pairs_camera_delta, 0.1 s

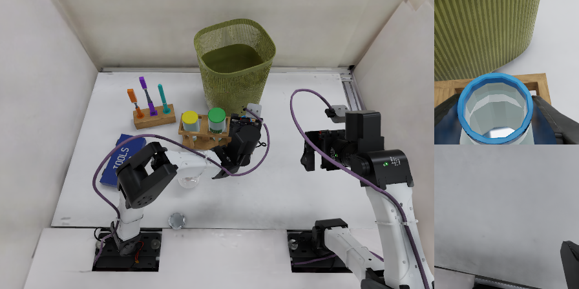R 280 36 776, -19 -16 97, 98 -10 17, 86. L 96 -78 954, 16 -76 63, 99 15 -7, 42. Camera 940, -1 -50 -87

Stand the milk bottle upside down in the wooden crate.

R: position x=-11 y=-26 z=-19 rotation rx=+5.7 ry=-5.2 rz=+9.8 grip=+1 | L: position x=-3 y=-27 z=-48 rotation rx=+0.3 ry=-0.7 rz=+0.2 grip=-15
